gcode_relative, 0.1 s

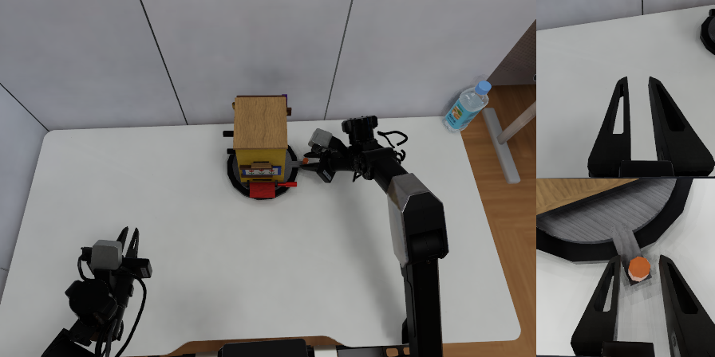R 512 -129 35, 33 72 -61, 91 -41 0, 31. L 290 258 179, 96 -5 -28, -8 -99 -10, 18. Camera 72 -12 879, 42 -1 -91, -5 -100 -1

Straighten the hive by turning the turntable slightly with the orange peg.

T1 G91 G1 X0.0 Y-1.3 Z2.0 A0.0 B-0.2 C0.0 S32.2
T2 G91 G1 X0.0 Y0.0 Z0.0 A0.0 B0.0 C0.0 S18.6
